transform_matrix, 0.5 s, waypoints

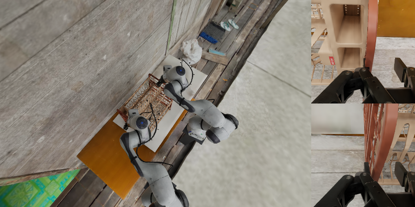R 481 -341 463, 47 2 -88, -4 100 1, 44. L 463 76 463, 47 2 -88, -3 100 0, 44. Camera 119 186 1576, 22 -30 -93, -80 -60 0
right matrix: -0.880 -0.038 0.474 0.481 -0.031 0.999 0.024 -0.341 -0.474 0.006 -0.880 0.463; gripper: 0.044
left matrix: -0.881 -0.034 0.471 0.463 -0.030 0.999 0.017 0.076 -0.471 0.001 -0.882 0.463; gripper: 0.044

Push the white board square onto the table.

right matrix: -0.880 -0.035 0.473 0.478 -0.030 0.999 0.018 -0.341 -0.473 0.002 -0.881 0.473; gripper: 0.050
left matrix: -0.884 -0.035 0.467 0.463 -0.032 0.999 0.015 0.076 -0.467 -0.001 -0.884 0.467; gripper: 0.045
